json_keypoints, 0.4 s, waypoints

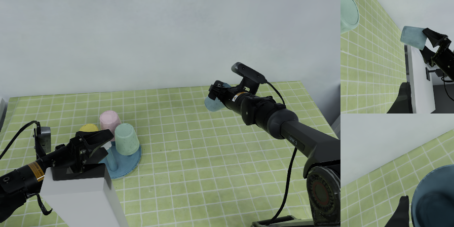R 382 -272 200, 81 5 -59, -25 -87 -42, 75. L 194 62 265, 61 -76 -24, -5 -34 94, 69. Camera -130 -55 727, 65 -7 -76, -10 -100 0
{"right": {"points": [285.3, -278.1, 270.6, 394.0, -230.5, 220.0, 370.2, -312.9, 180.0]}, "left": {"points": [120.7, 153.3, 293.2, 191.4, 47.6, 306.4, 195.9, 77.3, 223.1]}}

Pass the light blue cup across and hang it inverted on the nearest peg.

{"right": {"points": [203.0, -206.2, 281.0, 305.8, -133.2, 268.3, 301.6, -184.0, 204.6]}, "left": {"points": [95.6, 169.9, 292.4, 167.9, 72.2, 332.4, 163.0, 72.6, 243.9]}}
